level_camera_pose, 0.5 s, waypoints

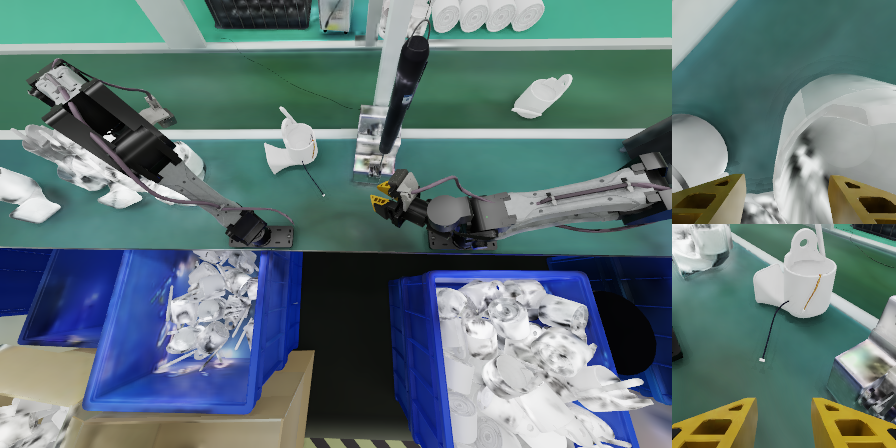R 91 517 230, -77 30 56, 59 -1 81, 26. L -539 565 413, 8 98 15, 74 4 -67, 41. Camera 692, -3 96 28, 100 3 0
R523629307423530556559499581026 L365641353508598515574504433041

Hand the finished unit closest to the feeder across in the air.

R523629307423531556558499581027 L366646354511599513575500434042
